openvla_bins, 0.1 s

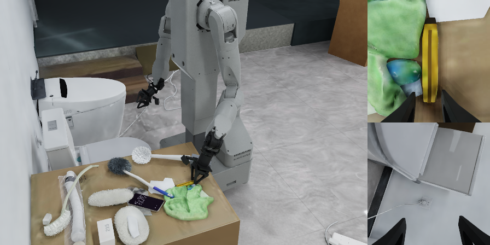R -299 -120 2349, -59 67 -45, -5 -59 -81, 59. L 51 267 1654, -39 87 29, -28 -41 87, 29. Base. Head 9 58. Camera 1814, 0 -83 -56

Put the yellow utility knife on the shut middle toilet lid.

128 128 128 128 128 128 169 128 128 128 128 128 128 0 128 128 128 128 128
